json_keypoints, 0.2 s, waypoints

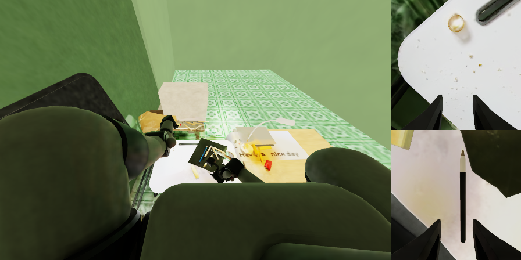R 322 -76 65, 17 17 -97, 70 -72 0, 33. L 577 260 94, 1 0 -100, -59 -80 -1, 31. Base. Camera 64 58 748, 69 0 -72, 0 -100 0
{"right": {"points": [301.1, -96.5, 181.0, 303.4, -56.8, 64.7, 340.0, -94.5, 64.5]}, "left": {"points": [575.2, 260.5, 213.8, 561.9, 240.1, 93.6, 591.9, 280.8, 94.0]}, "base": [0.0, 0.0, 0.000]}

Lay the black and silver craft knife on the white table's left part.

{"right": {"points": [300.7, -96.2, 173.9, 303.0, -56.5, 57.6, 339.6, -94.2, 57.4]}, "left": {"points": [575.5, 259.7, 206.6, 561.9, 239.6, 86.3, 592.1, 280.3, 86.8]}, "base": [0.0, -0.1, 0.000]}
